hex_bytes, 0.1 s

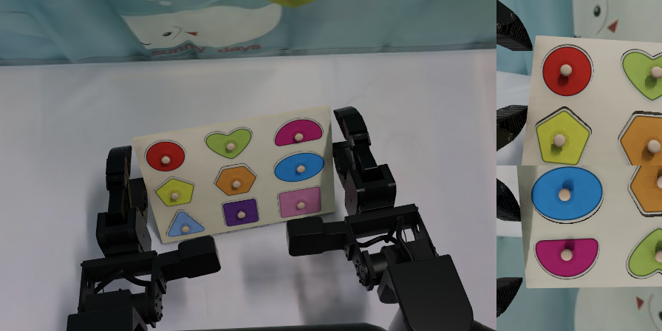R 141 949 200, -19 54 82, -4 -84 54, 67. L -178 953 143, -8 55 83, 14 83 -54, 67. Camera 1094, 0 99 15, 100 0 0

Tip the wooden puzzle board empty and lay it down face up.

81780375D71F7FE7EC5E47FF7E976D8EA8248095F3
